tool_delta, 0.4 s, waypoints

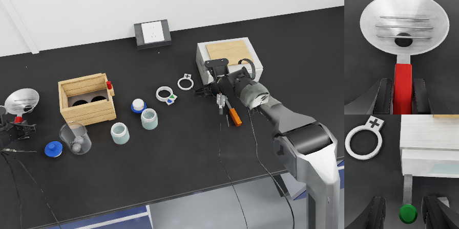R 140 714 589, -14 83 54, 97 0 26, 33. L -502 732 462, -12 62 77, 99 0 15, 16. Camera 778, 0 82 57, 100 0 0

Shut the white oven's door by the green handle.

R507500477501503499501 L500500500500500500484
